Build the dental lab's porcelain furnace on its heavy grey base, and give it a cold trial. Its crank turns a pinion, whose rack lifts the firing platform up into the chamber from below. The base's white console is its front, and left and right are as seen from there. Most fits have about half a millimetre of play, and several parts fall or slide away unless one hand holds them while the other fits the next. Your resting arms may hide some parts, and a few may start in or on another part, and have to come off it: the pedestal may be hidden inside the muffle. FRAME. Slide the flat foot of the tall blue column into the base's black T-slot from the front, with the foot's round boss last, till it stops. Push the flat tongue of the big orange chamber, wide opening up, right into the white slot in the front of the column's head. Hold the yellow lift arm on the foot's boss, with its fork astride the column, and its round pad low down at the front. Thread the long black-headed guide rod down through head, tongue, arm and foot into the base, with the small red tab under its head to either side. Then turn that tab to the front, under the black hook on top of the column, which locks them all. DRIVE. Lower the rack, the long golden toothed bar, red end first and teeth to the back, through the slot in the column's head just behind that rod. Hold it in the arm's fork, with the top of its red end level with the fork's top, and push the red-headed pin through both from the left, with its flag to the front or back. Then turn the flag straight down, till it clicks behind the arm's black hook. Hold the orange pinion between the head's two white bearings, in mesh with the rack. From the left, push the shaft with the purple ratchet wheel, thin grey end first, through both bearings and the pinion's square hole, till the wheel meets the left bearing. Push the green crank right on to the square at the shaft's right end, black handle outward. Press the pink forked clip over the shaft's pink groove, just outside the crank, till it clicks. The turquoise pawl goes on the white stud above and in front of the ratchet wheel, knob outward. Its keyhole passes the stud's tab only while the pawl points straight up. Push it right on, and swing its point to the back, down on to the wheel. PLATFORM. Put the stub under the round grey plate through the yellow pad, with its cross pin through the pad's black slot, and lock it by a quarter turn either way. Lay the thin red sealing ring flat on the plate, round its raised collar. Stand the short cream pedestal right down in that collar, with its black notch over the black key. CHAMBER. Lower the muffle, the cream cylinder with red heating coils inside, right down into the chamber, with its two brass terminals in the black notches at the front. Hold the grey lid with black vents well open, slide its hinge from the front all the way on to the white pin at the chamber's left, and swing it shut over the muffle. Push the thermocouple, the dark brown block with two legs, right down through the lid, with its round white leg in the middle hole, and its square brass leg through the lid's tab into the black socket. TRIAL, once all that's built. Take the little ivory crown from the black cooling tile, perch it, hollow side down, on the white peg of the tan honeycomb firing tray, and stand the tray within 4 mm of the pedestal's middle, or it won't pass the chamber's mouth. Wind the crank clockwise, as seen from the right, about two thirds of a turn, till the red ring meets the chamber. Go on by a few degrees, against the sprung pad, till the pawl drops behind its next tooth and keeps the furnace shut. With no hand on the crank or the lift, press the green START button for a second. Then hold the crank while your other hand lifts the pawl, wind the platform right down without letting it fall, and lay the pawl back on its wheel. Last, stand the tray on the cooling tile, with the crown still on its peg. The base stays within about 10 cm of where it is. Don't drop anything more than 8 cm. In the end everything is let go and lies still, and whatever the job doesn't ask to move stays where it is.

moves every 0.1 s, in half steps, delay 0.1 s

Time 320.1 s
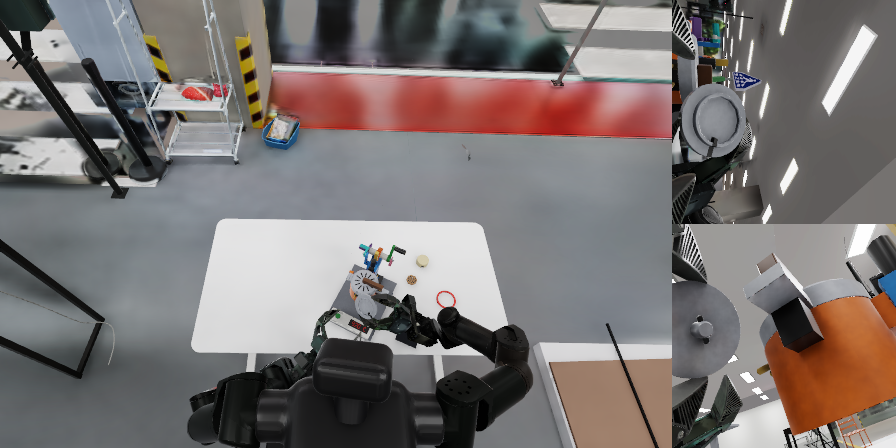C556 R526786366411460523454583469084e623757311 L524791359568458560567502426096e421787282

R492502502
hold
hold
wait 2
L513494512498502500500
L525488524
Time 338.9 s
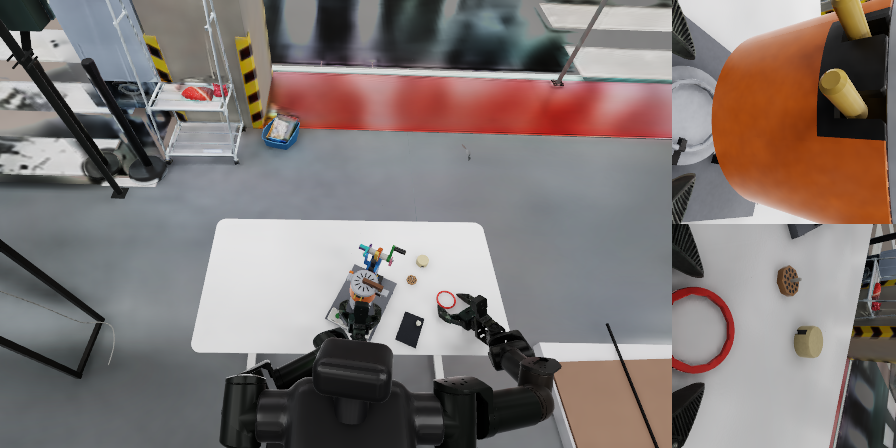C556 R615849400458550576587501549084e632755293 L533840394512550586599499487096e450792298

R500502498500500500460
R500502498500500500460
R500502498500500500460
R500502498500500500460
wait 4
R500492500 L499492494
R500480500 L498484490
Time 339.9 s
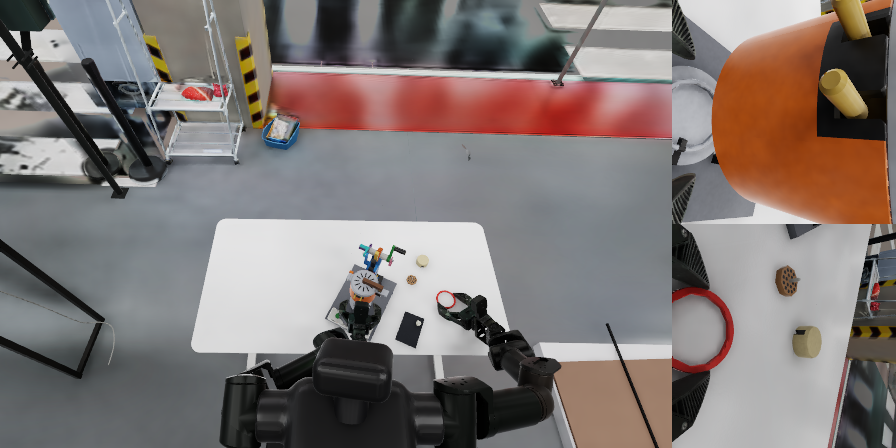C556 R615848400457549576587501549076e633754293 L532840394512550586599499487096e449792298

R493454497 L495464476500504500500
R485430499498500502490 L489450463498506500500
R466438492495498505490 L474464471498514500500
R451452487495500505490 L464486483498522500500
R442464485495498505490 L453498491498520502500
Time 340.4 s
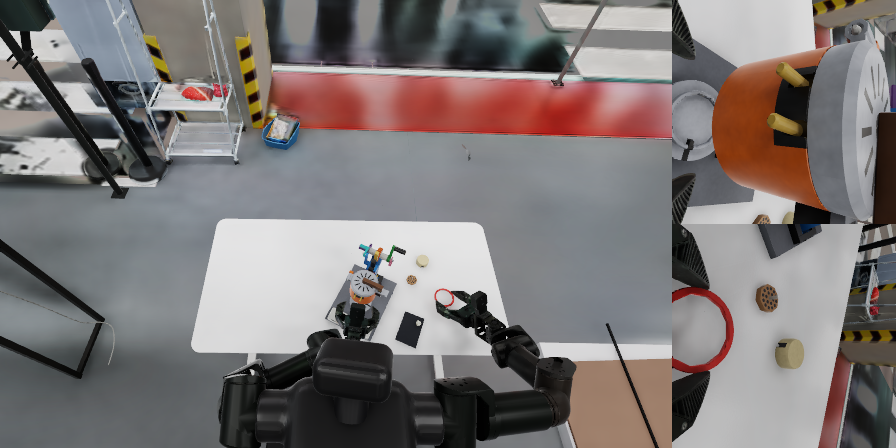C556 R609839397456551574587504549076e638745289 L529833387518551584598499479096e439791297

R441470481493496505490 L453498491498520500500
R441472479493498504490 L453500487496522501500
R441472479495498503490 L449502488496520503500
R440474477495496503490 L447498488498520500500
R440478475494498501490 L442500485500522498500
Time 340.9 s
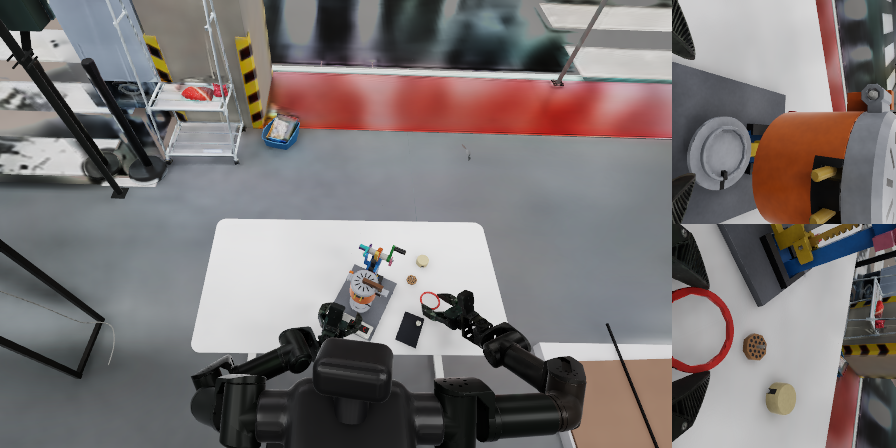C556 R595833392452554569586511551076e641738286 L518834384532554578593499463096e421784297

R442478477496498501490 L438500486500520498500
R440478475496496501490 L442498487498520500500
R438480476498498498490 L447490492498522500500
R438480477498498498490 L451486499500522502500
R435484482501500496490 L447480490501520504500
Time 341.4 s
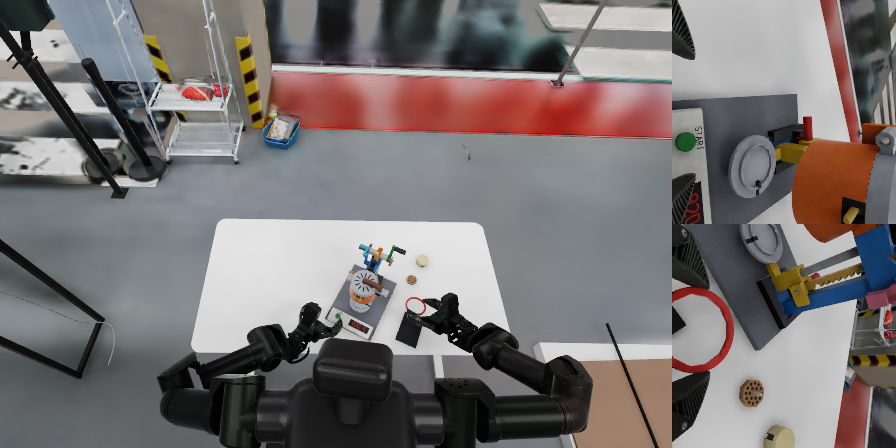C556 R578829384451558565585513552076e641735285 L504833380549555568582496443096e402769294

R433486491507504493490 L447476478501520506500
R427490490505502495490 L448476476501520506500
R423498493506502499490 L471484487501512504500
R424500499508506498490 L490492500
R422502499506506501490 L504496499
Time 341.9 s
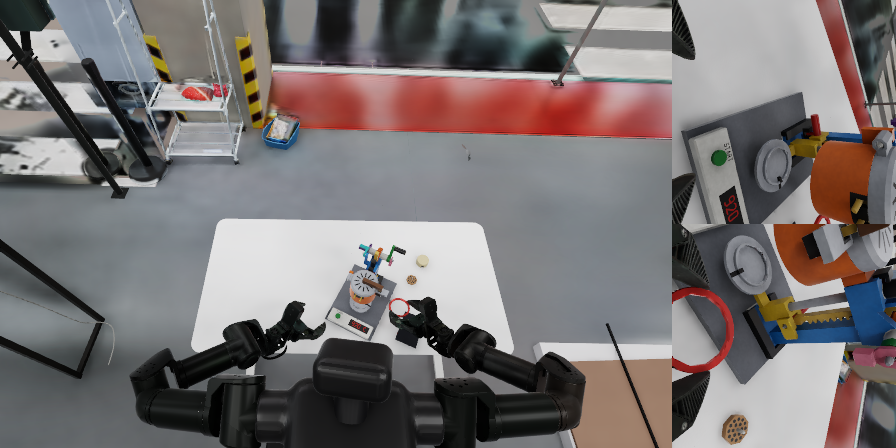C556 R562827382457557570587506548076e640740287 L493829376556557560573499432096e392757292

R420500497505504503490e478558511
R422502497505504503490e473560509
R424502497505504505490
R426504506505504503490
R429506514504508501490
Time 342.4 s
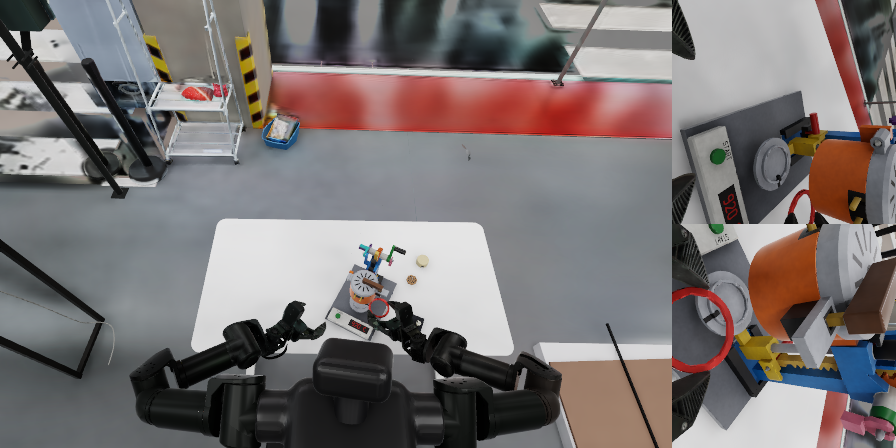C556 R544828383460552575590504544076e634753292 L493829376556557560573499432096e391756292

R436506515504508501490
R455504509
R475508517504506499490
R489512527504510497490
R485510525502510500490
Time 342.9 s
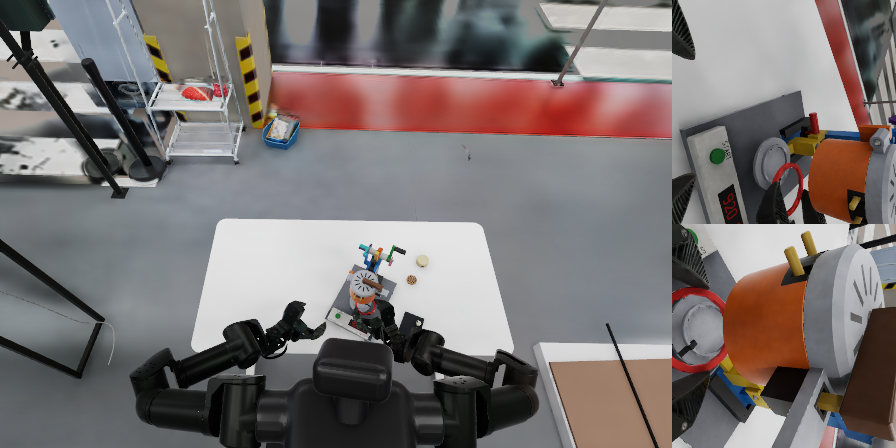C556 R533830386466550580592503538076e626764296 L493829376557557560573499432096e391756292

R488508523502508498490
R491506518502506498490
R494500520504506499490e482518500
R496500519504506499490e484518499
R496506513
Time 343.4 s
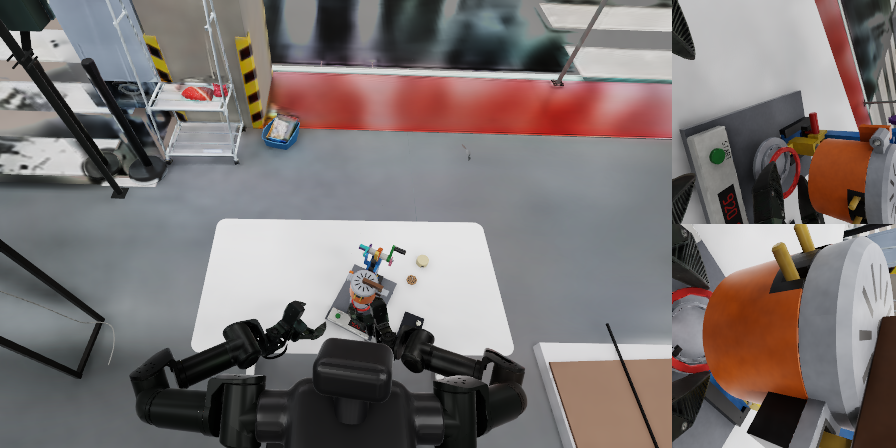C556 R530832391471549582595501532076e620769299 L493829376557557560573499432096e392756292

R496506513502504498490
R498502513
R498498509
R501496506
R503496505
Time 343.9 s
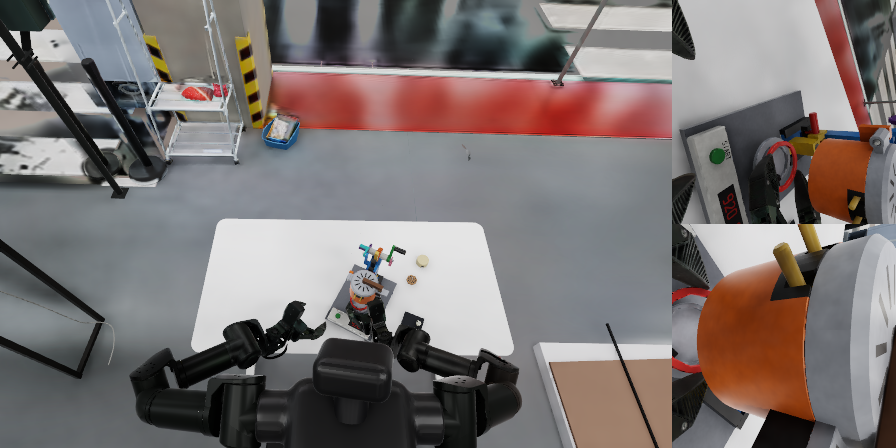C556 R529834392473549583595500530076e617771299 L493829376557557560573499432096e392756292

R503496505
R501496504
R501498504
hold
hold
hold
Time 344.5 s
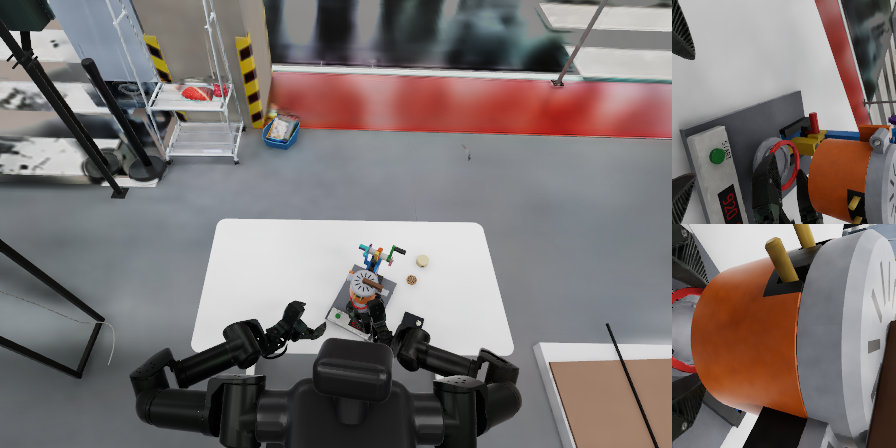C556 R530834393474548583595500530076e617771299 L493829376557557560573499432096e392756292

hold
R502506500
R504510501500502500490
R504514499
R501516496
R499518496
R497516495
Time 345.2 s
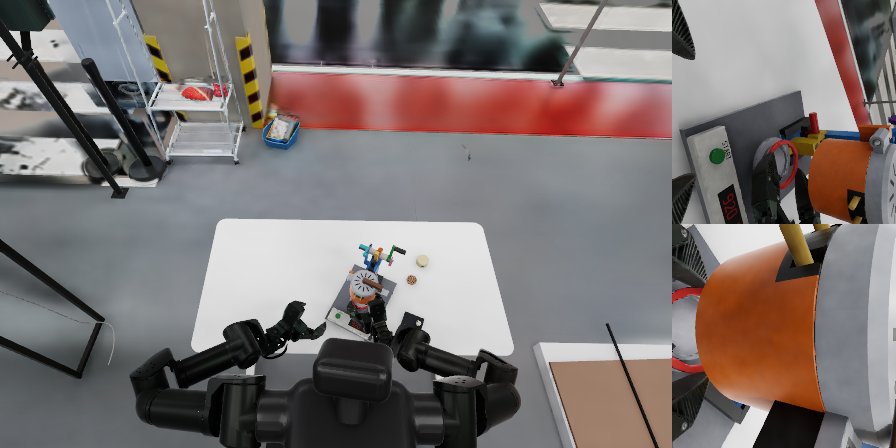C556 R531836394475548584596499529076e617772299 L493829376557557560573499432096e392756292

R497512495
R497512495
R497512495
R498516492
R498516492
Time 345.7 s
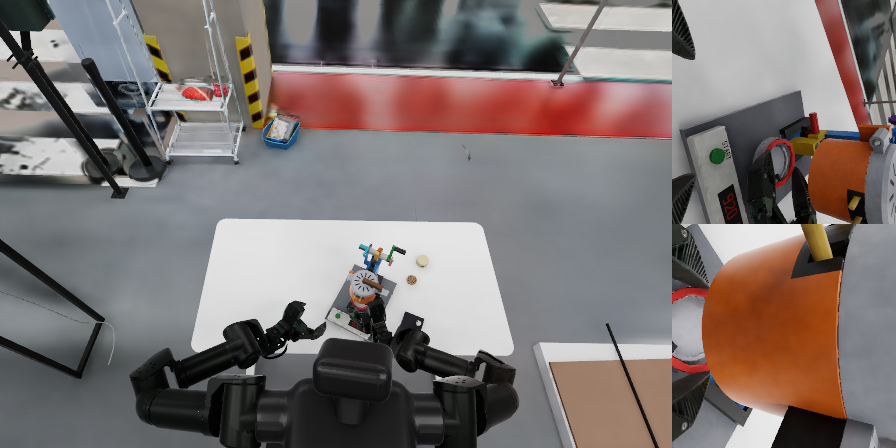C556 R531837395475547584596499529076e616773299 L493829376557557560573499432096e392756292

R500514490
R500500500500500500490
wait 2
R500504498
R498500492
R497498486496500499490
R498500488
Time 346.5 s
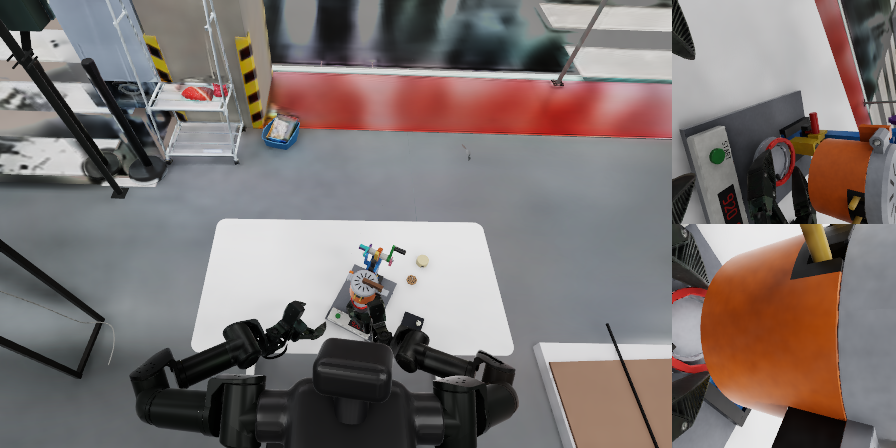C556 R530837394475547584596499529076e616773299 L493829376557557560573499432096e392756292

R499500494
R498500498
R500500498
R501500496
R504502497
R504502499
hold
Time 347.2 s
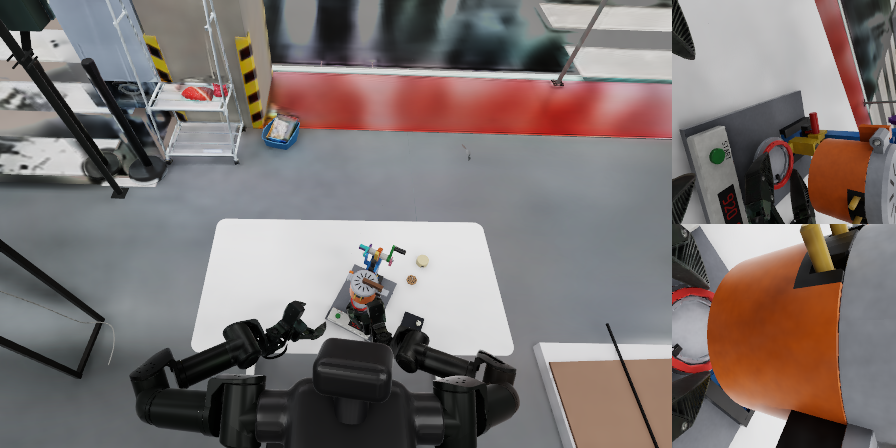C556 R530837393475549584596499529076e616773299 L493829376557557560573499432096e392756292

R500502500
R498502500
R496502501
R495502497
R495502495
R497502495
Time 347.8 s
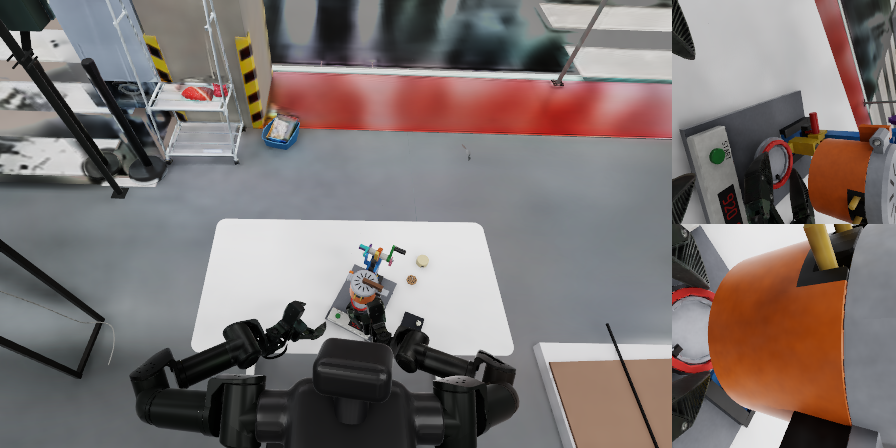C556 R530837393475549584596499529076e616773299 L493829376557557560573499432096e392756292

R501502494
R503504495
R504504497
R500504500
R500504502
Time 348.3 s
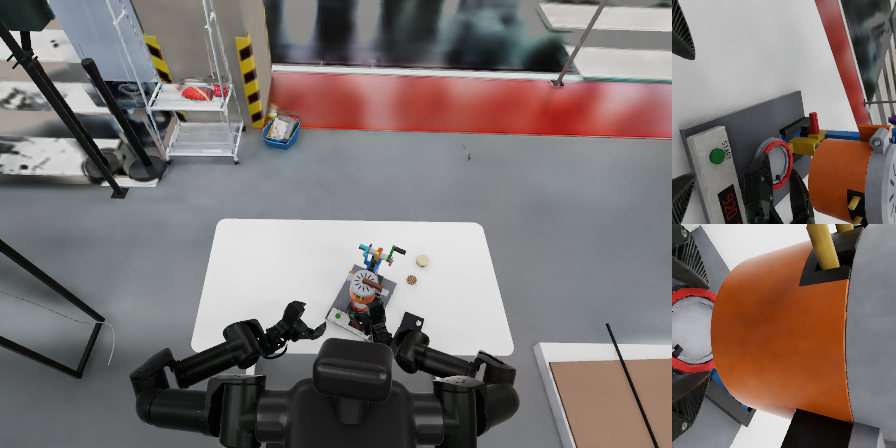C556 R531837393475548584596500529076e616773299 L493829376557557560573499432096e392756292

R498508500
R497510496
R497508496
R499506496
R499504496
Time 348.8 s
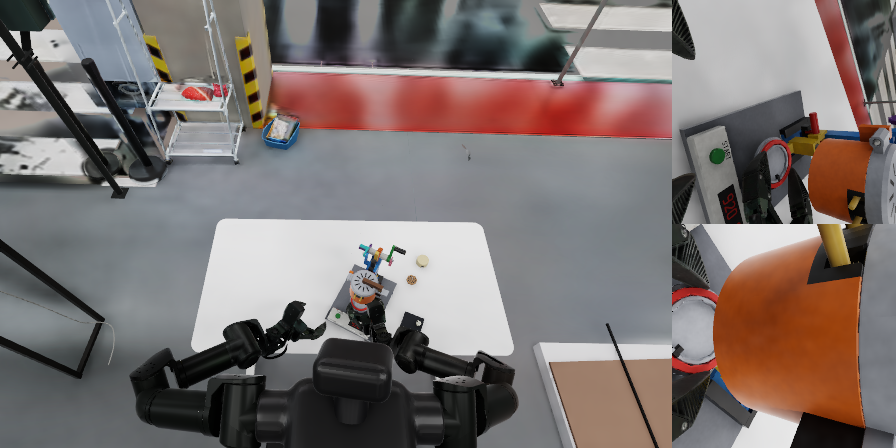C556 R530838394475548584596499529076e616773299 L493829376557557560573499432096e392756292

R499504496
R499504496
R499504496
R499504496
R499504496
R499504496
R500504498
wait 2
R500500498500500500514
R498498500500500500512
R498500500498500500510
R500498502500500500505
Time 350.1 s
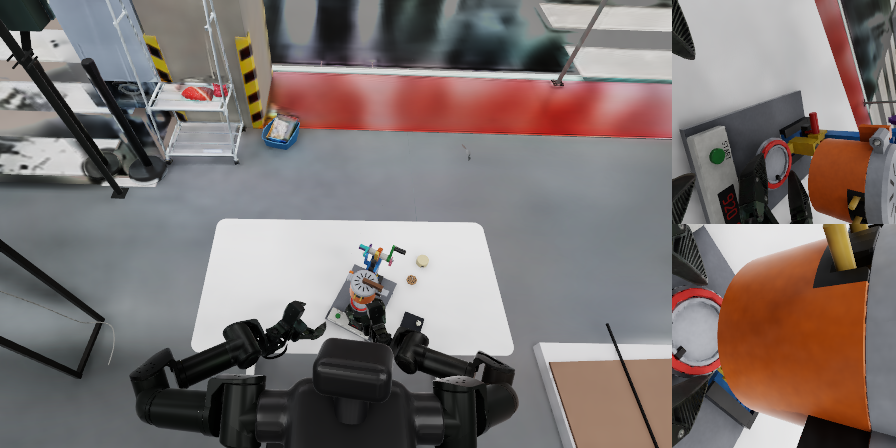C556 R530839393475548584596500529083e616774299 L493829376557557560573499432096e392756292

R501494504
R499492504
R499492506
R501494506
R501494504
R501494504
R501496504
hold
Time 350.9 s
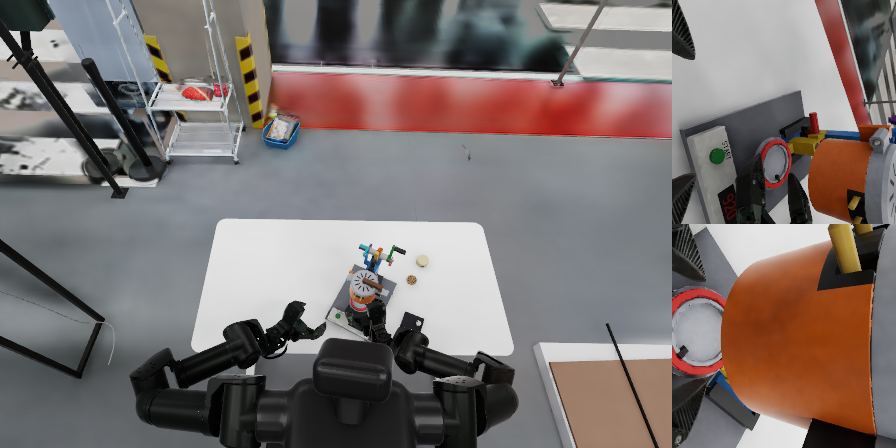C556 R530839393475549584596500529087e616773298 L493829376557557560573499432096e392756292

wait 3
R502494491
R505490483
R513480461
R521474443
R517484452
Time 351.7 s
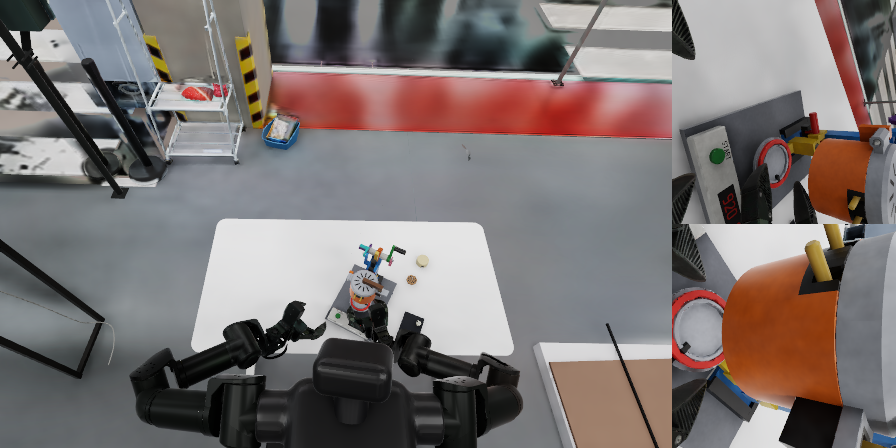C556 R532834389475548584596500529087e619771297 L493829376557557560573499432096e392756292

R538492474498510500500
R561492488498518502500
R566494491498518502500
R567500501500520500500
R569506511500520498500
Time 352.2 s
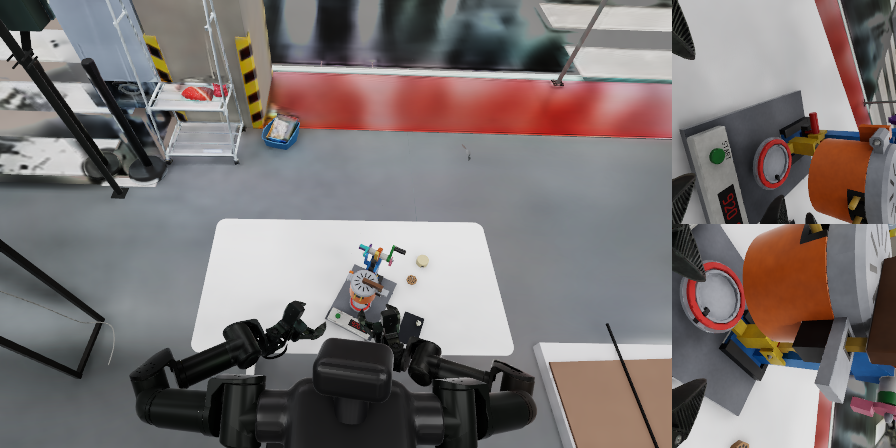C556 R544831385484547587598501518087e625767291 L493829376557557560573499432096e392756292

R568508513500520498500
R567514521497522496500e499506484
R566520526495522493500e492514489
R560520525495522493500
R555520530497522495500
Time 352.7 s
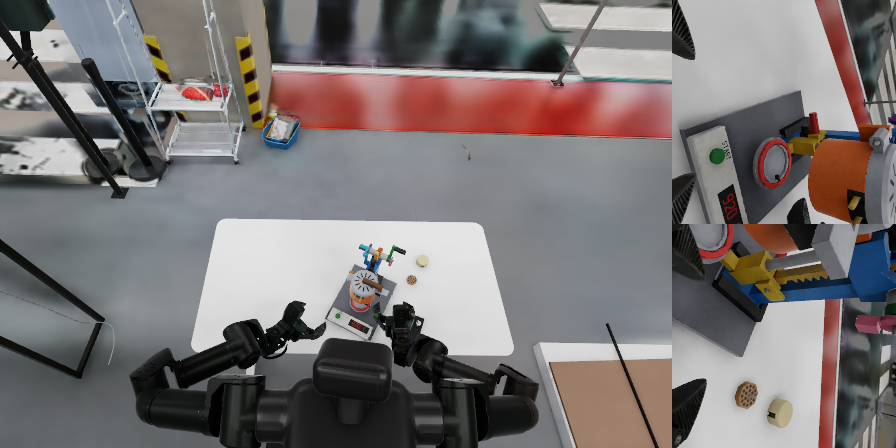C556 R561833391503548588600497499087e625767289 L493829376557557560573499432096e392756292

R554520536497522496500
R552516539499522496500
R552508545504522499500
R550506549506522501500
R548504548506522501500
